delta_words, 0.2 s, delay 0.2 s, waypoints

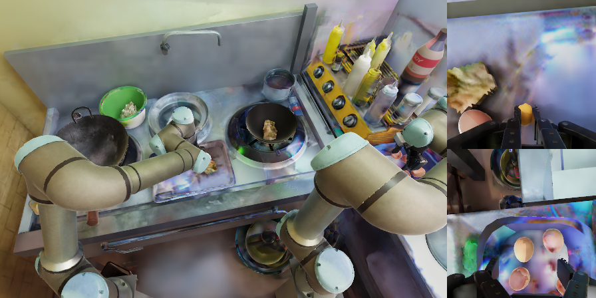R 656 878 536, 0 100 0, -9 0 100, 73. L -169 1041 650, -1 100 -1, -99 -1 -13, 15. Camera 1085, -2 83 56, 100 2 0

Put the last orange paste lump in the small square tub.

R left 110 up 10 away 10 ccw 7 open 2 L left 10 up 110 tipaway 0 close 1
